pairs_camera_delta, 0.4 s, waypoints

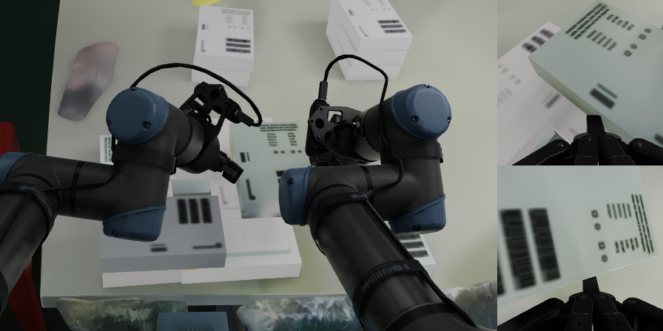R 116 -7 1175, -38 21 90, 13 -95 28, 0. L -35 1 1152, 37 21 91, 74 52 -42, 0. Camera 924, 11 -72 -69

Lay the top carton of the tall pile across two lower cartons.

R: position x=-34 y=-9 z=-1 rotation rx=+0.4 ry=-0.5 rz=-0.2 | L: position x=-23 y=-5 z=+0 rotation rx=+0.1 ry=+0.5 rz=+0.0 grip=-1
